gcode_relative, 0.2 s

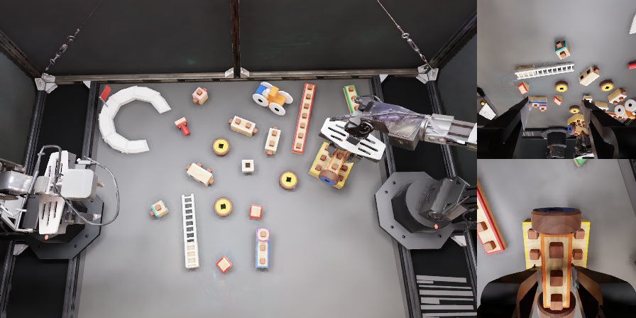R 129 -262 86, -1 0 -100, -49 -87 0, 31. L 0 290 240, 0 -45 -89, 100 0 0, 56. Camera -146 0 925, 31 0 -95, -3 -100 -1

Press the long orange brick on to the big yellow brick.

T1 G91 G1 X-1.4 Y-1.4 Z-4.6 A-0.2 B0.8 C-0.3 S0.0
T2 G91 G1 X-0.6 Y0.6 Z-0.6
